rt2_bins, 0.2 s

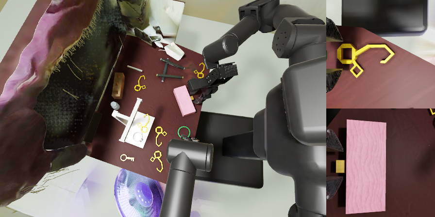R 238 -180 49, 27 14 -95, 48 -88 1, 41. L 256 77 34, 2 -13 -99, 100 4 1, 45. Camera 348 126 859, 4 -25 -97, -99 -17 0

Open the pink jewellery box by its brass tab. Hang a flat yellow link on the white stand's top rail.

0 130 129 124 128 128 128 166 128 127 120 128 128 128 150
